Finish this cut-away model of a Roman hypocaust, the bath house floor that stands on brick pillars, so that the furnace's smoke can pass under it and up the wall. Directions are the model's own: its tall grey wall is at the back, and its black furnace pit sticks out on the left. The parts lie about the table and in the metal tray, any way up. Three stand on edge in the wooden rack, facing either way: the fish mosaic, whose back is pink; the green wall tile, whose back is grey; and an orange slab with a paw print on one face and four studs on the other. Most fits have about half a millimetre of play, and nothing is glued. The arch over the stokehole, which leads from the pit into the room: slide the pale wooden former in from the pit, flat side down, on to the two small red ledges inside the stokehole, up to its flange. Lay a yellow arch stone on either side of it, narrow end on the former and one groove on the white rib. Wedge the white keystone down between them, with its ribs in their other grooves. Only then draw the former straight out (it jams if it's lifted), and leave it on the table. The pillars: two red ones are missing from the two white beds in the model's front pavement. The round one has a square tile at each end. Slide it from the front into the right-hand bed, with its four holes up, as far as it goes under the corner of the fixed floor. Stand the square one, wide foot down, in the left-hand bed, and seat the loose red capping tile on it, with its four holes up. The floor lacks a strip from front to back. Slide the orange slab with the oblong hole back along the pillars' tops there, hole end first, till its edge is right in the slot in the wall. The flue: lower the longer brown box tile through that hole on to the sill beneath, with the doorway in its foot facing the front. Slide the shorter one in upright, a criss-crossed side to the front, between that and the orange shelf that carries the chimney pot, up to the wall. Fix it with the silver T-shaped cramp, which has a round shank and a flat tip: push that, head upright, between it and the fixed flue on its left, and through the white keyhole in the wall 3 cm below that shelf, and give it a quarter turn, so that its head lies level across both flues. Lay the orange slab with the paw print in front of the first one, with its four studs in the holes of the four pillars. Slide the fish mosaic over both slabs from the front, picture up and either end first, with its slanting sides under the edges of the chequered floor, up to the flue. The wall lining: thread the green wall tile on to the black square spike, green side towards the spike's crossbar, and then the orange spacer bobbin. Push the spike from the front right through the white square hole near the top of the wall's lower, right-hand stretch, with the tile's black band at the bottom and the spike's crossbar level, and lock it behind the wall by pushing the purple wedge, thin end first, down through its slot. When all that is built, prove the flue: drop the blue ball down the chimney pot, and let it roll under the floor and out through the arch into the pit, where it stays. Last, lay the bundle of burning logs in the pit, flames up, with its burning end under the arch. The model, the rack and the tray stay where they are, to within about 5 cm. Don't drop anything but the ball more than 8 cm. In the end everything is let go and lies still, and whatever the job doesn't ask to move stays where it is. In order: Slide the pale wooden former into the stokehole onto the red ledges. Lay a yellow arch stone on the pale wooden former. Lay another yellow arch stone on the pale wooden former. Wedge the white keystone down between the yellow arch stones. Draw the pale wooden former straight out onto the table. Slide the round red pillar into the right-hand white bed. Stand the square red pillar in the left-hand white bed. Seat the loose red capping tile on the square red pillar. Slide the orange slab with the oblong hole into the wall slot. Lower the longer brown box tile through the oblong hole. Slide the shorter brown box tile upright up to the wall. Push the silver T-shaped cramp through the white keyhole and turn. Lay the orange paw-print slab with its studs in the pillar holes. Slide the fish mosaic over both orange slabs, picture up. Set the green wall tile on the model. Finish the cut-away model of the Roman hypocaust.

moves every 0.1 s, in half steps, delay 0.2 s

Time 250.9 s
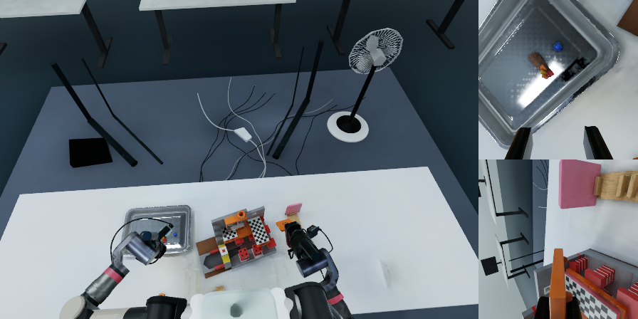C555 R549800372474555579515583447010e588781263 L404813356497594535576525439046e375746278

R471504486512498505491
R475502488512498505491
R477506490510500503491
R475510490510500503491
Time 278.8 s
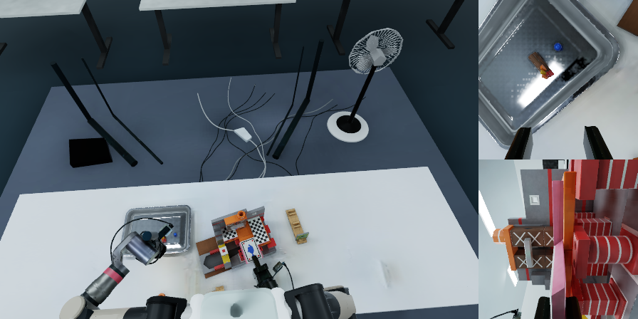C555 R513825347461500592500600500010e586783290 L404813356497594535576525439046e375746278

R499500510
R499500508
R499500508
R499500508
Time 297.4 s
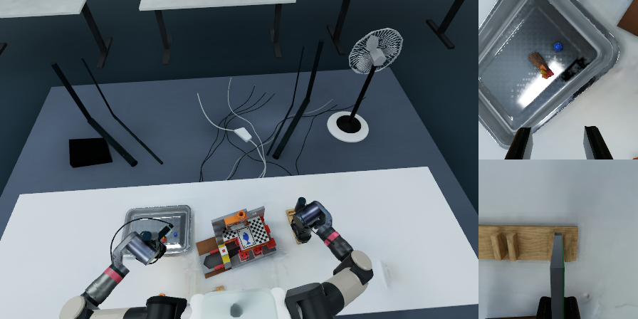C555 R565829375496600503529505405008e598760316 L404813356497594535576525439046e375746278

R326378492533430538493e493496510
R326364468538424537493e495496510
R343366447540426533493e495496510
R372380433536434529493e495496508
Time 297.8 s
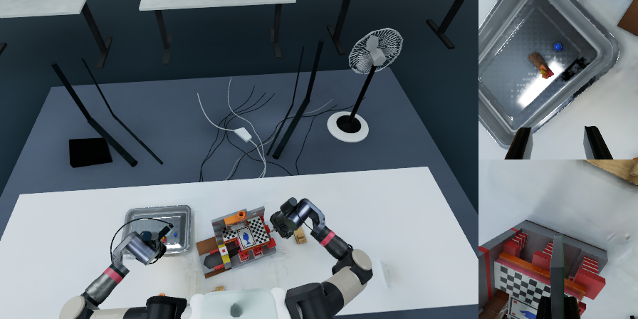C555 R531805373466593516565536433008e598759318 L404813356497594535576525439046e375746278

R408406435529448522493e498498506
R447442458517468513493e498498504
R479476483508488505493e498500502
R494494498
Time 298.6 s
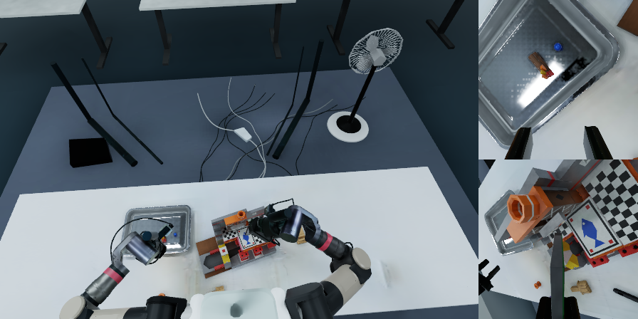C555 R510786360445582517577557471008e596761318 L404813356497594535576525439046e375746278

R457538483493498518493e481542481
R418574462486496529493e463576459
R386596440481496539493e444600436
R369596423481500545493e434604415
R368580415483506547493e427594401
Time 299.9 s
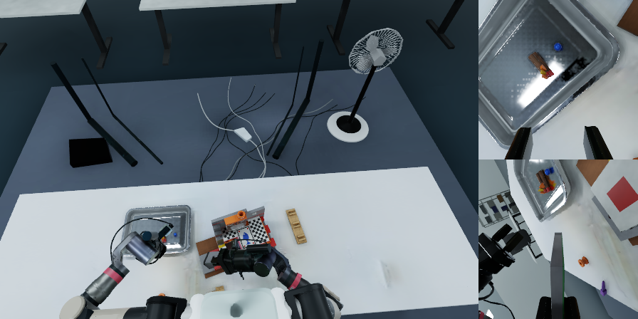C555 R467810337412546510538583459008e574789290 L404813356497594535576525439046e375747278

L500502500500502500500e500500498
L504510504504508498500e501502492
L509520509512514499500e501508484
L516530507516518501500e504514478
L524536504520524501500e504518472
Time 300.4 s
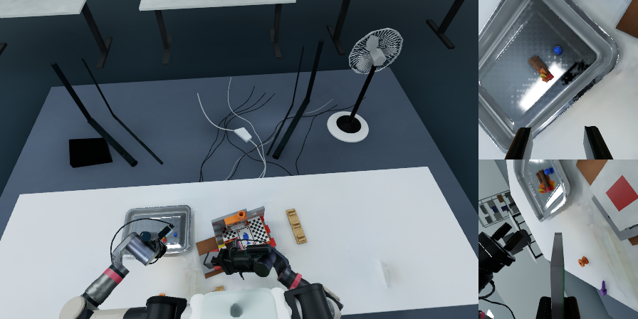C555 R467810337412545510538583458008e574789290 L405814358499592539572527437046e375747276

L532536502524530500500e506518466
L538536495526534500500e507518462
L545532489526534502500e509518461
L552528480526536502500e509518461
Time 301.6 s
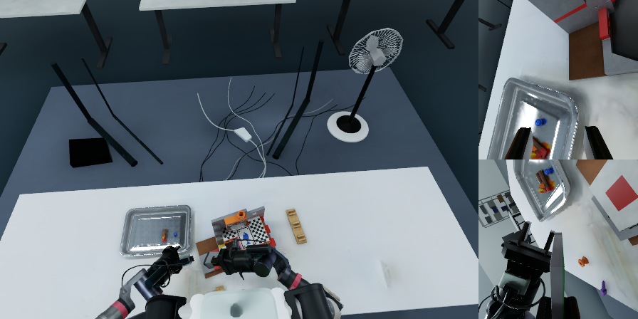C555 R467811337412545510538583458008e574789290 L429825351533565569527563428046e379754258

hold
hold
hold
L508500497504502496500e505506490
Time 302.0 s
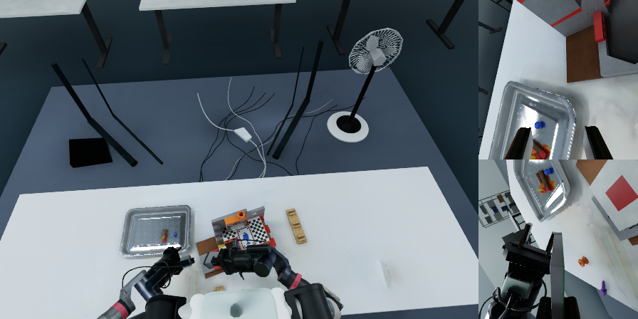C555 R467811337412545510538583458008e574789290 L430825350533564569527563428046e380756256

L531498488513504491500e518522471
L554496478523506486500e538540449
L573488463531508480500e555548428
L580480451538508479500e570546417
L578472447537506481500e580540415
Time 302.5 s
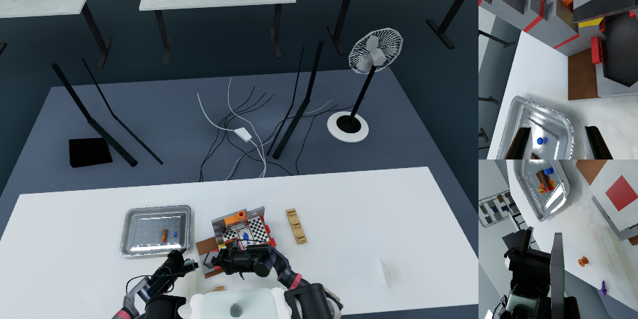C555 R467811337412545510538583458008e574789290 L440822346543548576530572437046e387761248

L570468449533502484500e580530423
L559468454531502490500e573522437
L536480470517500493500e549510459
L511494489e519504485
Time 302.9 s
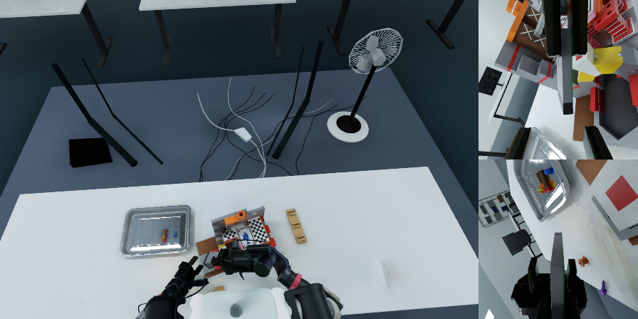C555 R467811337412546510538583458008e574789290 L455815337550522584536583457046e399767235

hold
hold
hold
hold
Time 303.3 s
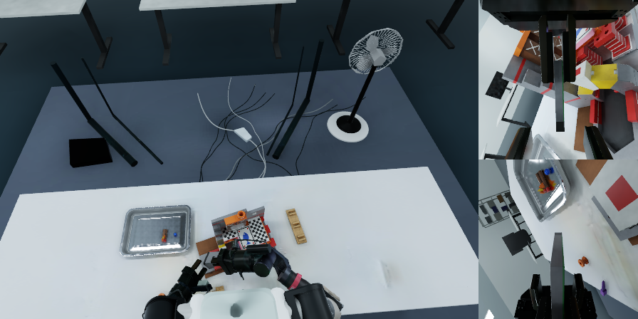C555 R467811337412546510538583458008e574789290 L456815335550520584537583458046e404768231

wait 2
L505502508500500500479
L511504515500500498479
L515508517500500498488
L511508513
L509506511
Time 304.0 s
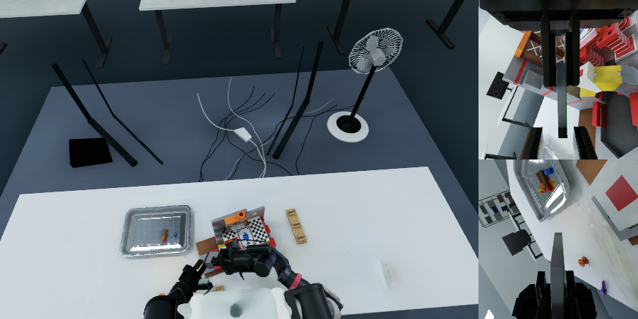C555 R467811337412546510538583458008e574789290 L458815337550519584537583459026e404770233

L509506511
L509506511
L507506511
L507506509
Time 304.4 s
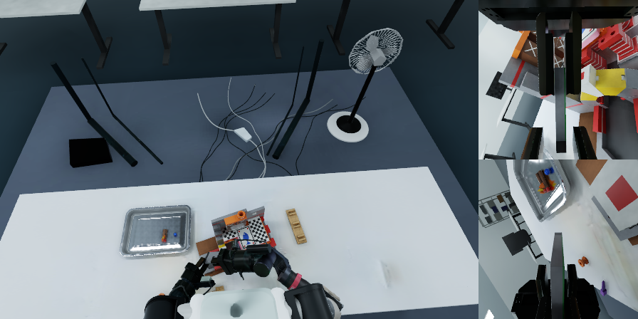C555 R467811337412546510538583458008e574789290 L460816340550519584538583459026e405772235

L507504509500502500500
L506504506
L504504504
L506504504
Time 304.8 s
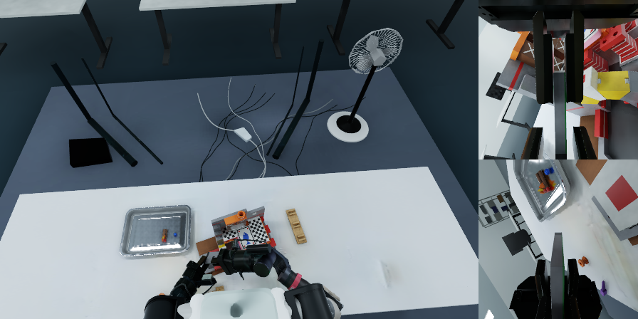C555 R467811337412546510538583458008e574789290 L461816341551519584538583459026e406774236

L506504504
L504504504
L504506504
L504504504
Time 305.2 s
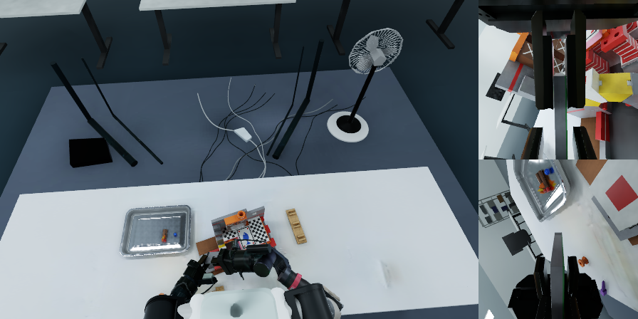C555 R467811337412546510538583458008e574789290 L461816342551519584537583459026e406774237

L504504504
L504504504
L504504504500500498500
L504504504
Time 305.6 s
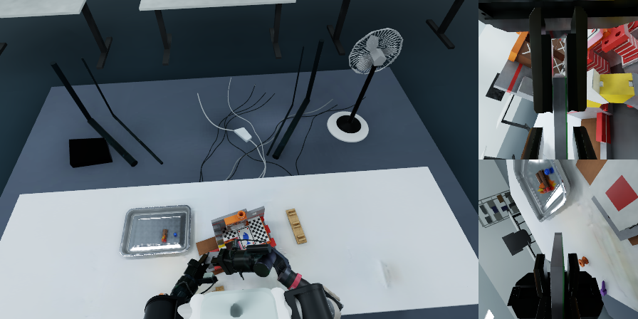C555 R467811337412546510538583458008e574789290 L462816343551519584537583459026e406775238

L504504504
L506502504
L504504504
L504504504
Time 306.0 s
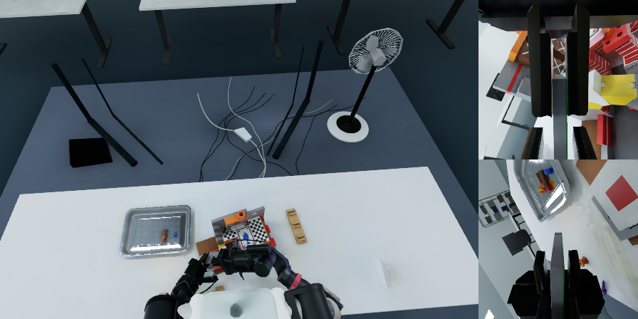C555 R467811337412546510538583458008e574789290 L462817344551518584538583459026e406776239

L504504502
L502502500498502500474
L502502500498502500474
L502502500500500500487
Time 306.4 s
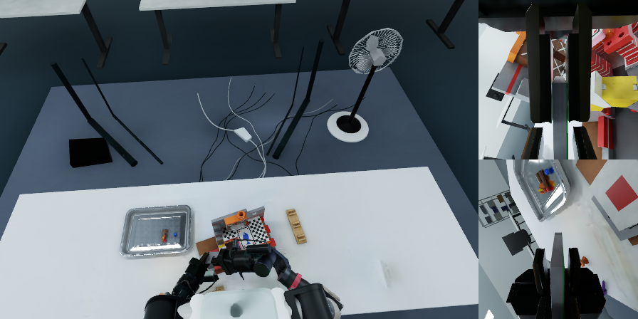C555 R467811337412546510538583458008e574789290 L463817345551518584538583459013e407776239

L502500500500500500493
L500500500500500500493
L500500500500500500493
hold
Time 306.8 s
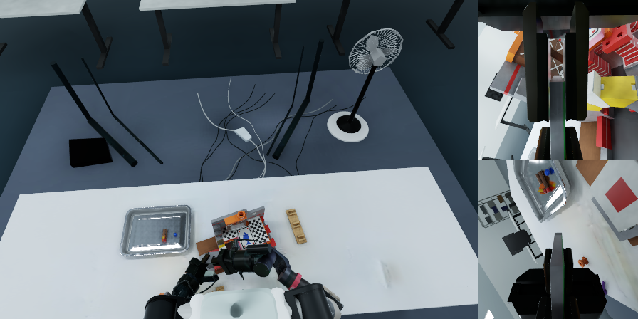C555 R467811337412546510538583458008e574789290 L463817345551519584538582458008e406776239

hold
hold
hold
R500500500500500500514
R500500500500500500511
R500500500500500500508
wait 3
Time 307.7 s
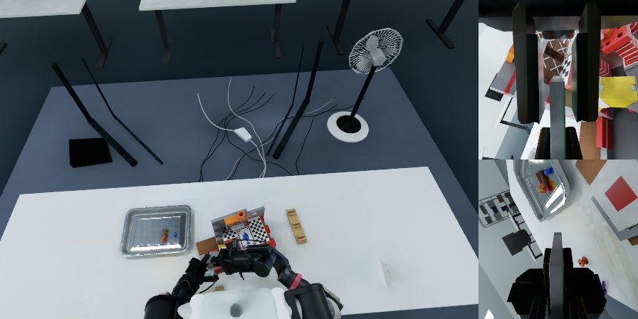C555 R467811337412546510538583458018e576788289 L463817345551519584538582458008e406776239

R522492506500502502500e517496493
R575472511498506502500e554482476
R632450509498508502500e593462458
R649432492500504498500e610444450
R626432473504496496500e597438455
R578450471504494496500e564452470
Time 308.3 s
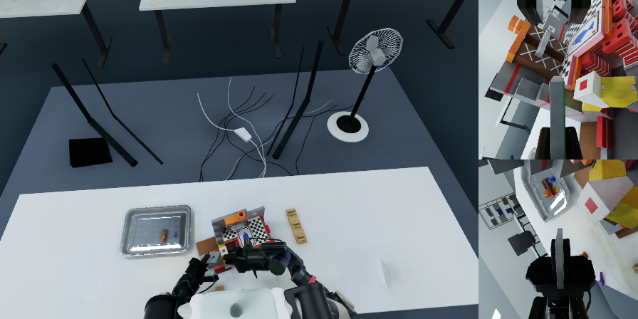C555 R489801337411544512535582456018e587783284 L463817345551519584538582458008e406776239

R533482486e527478488
R508496499
hold
hold
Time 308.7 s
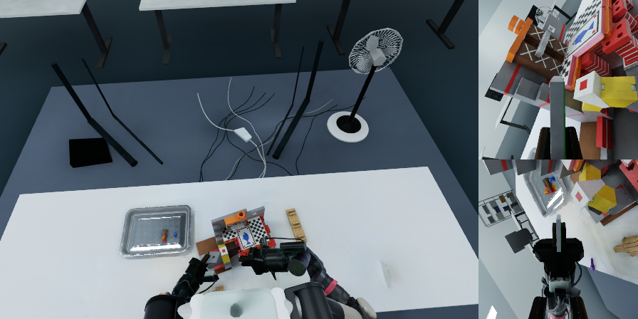C555 R498795333411545510537583458018e597776279 L463817345551519584538582458008e406776239

hold
R502504504504500498500e502498500
R505516512508502495500e504498498
R512534523515506491500e506494494
R522550532523508488500e511490491
R532564534529508482500e513488487
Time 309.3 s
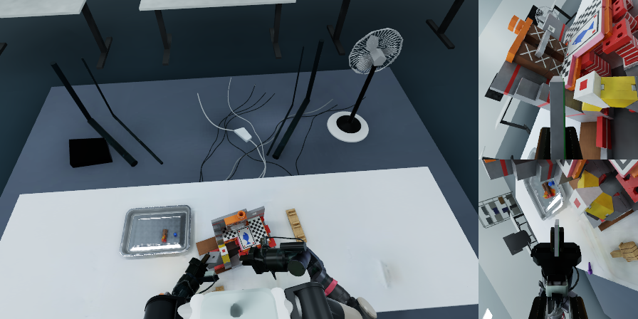C555 R500798336413548515540584463018e598776279 L463817345551519584538582458008e406776239

R540574535536506476500e515486487
R546580531542504471500e515484485
R552584524546498467500e517482485
R555582512551490465500e519480483
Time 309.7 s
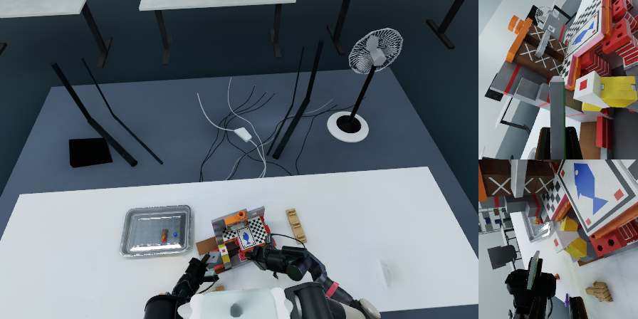C555 R507812344423555533552584484018e601773276 L463817345551519584538582458008e406776239

R556578500553484462500e519478483
R553572484553478462500e519476483
R547564465555470462500e519474483
R540558449553462464500e519474483
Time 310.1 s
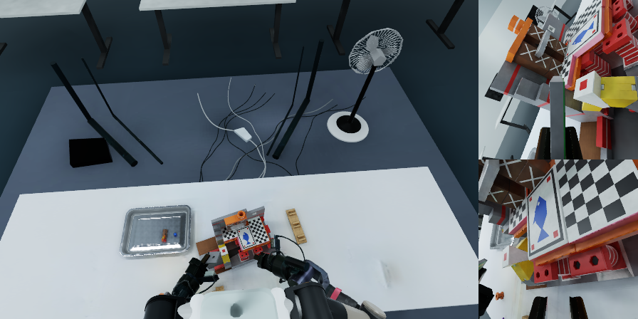C555 R519827345434557548572566522018e604769273 L463817345551519584538582458008e406776239

R531550432548454467500e517474485
R526542420546452471500e517474485
R519536407540452475500e515474485
R513530399533452480500e513476487
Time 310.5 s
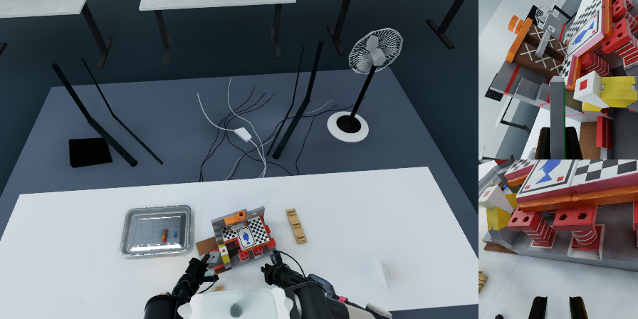C555 R525837333432554549570531564018e608764270 L463817345551519584538582458008e406776239

R511524399529452486500e511478489
R511518405525456490500e509482491
R508512416519464493500e509484493
R506508436512474497500e506488494
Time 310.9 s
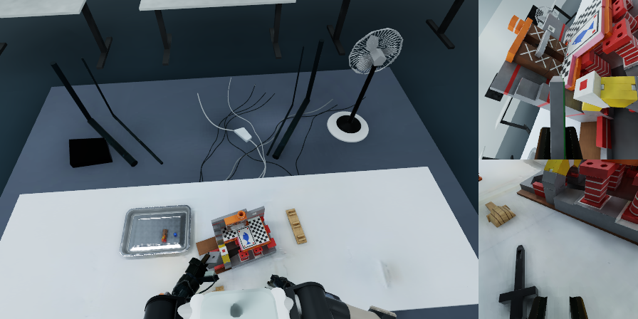C555 R528842313423553536546506589018e610759268 L463817345551519584538582458008e406776239

R505504460506486498500e504492496
R503502484e502496498
R500500494
hold
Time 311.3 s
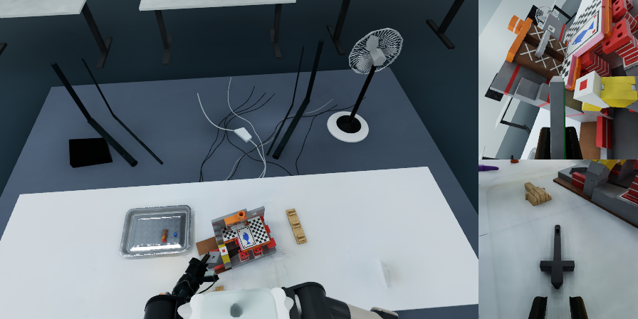C555 R528843304420552530535500594018e611758267 L463817345551519584538582458008e406776239

hold
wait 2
R492504501500500500513
R486508505500500500513
R483510509500500500508
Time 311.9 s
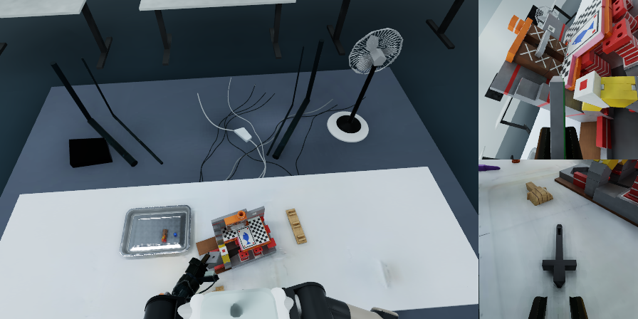C555 R528843304420552530535500594023e611758267 L463817345551519584538582458008e406776239

R485508507
R483508507
R483510507
R483510507
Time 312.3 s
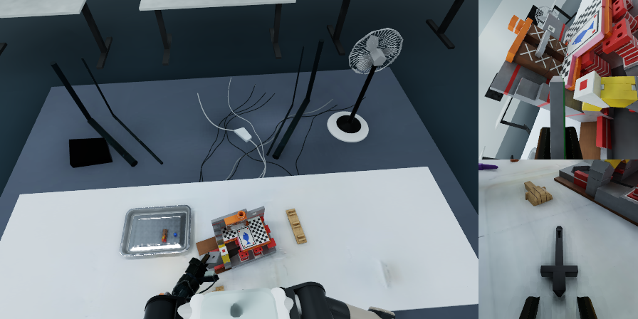C555 R525845305420552530535500594030e610761268 L463817345551519584538582458008e406776239

R484510505
R483510507
R483510507
R483510507
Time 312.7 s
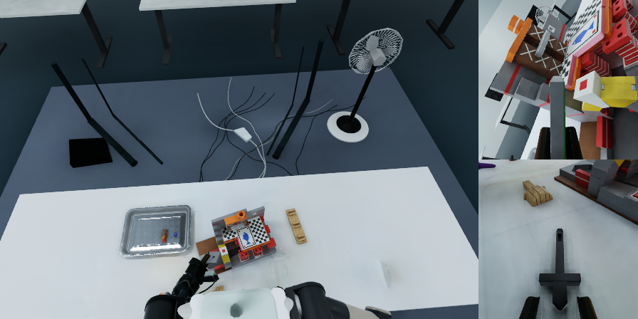C555 R522847306420552530535500594030e608764269 L463817345551519584538583458008e406776239

R483510507
R490506505
R496502502500498500470
R500500500500500500470
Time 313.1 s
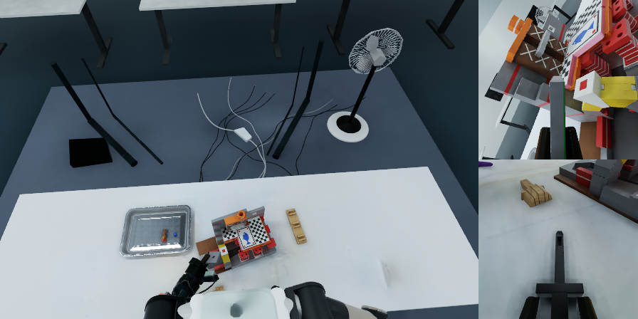C555 R519849308420552530535500594030e606766270 L463817345551519584538583458008e406776239

R500500502500500500483
R500500500500500500487
R500500500500500500487
R500500500500500500487
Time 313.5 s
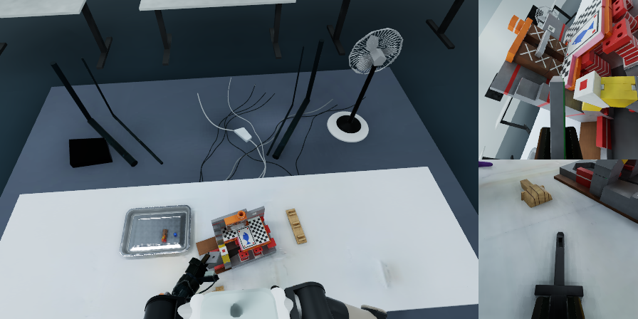C555 R519849307420552530535500594014e606766270 L463817345551519584538583458008e406776239

R500492500
R500484500
R500480500
R502480500
R502480500
R502480500
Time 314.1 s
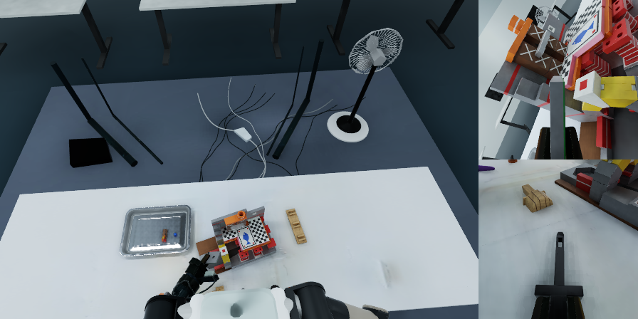C555 R519845307420552530535500594014e608764270 L463817345551519584538583458008e406776239

R500480500
R500484500
R502492500
hold
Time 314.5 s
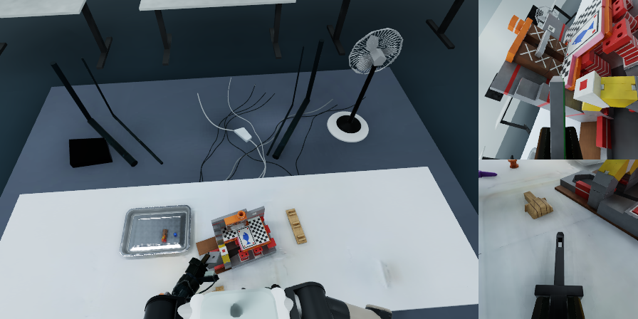C555 R519842307420552530535500594014e609762270 L463817345551519584538583458008e406776239

hold
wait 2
R452464521503502516490e490516505
R357376562510504551490e465554518
R298292582515502579490e440580530
